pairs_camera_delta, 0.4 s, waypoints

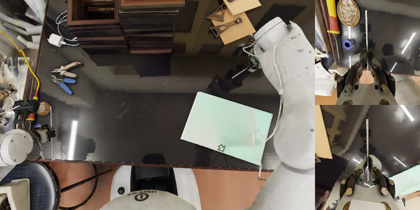R 376 -161 778, 21 5 98, 56 81 -16, 3. L -394 97 723, -4 -6 100, 99 -13 3, 3. Camera 775, 0 -19 -98

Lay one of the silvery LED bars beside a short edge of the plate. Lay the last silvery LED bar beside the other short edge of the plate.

R: position x=+16 y=+83 z=-17 rotation rx=+0.7 ry=-2.6 rz=-10.5 grip=-3 | L: position x=+146 y=-23 z=+5 rotation rx=-0.4 ry=+3.2 rz=+7.9 grip=-3
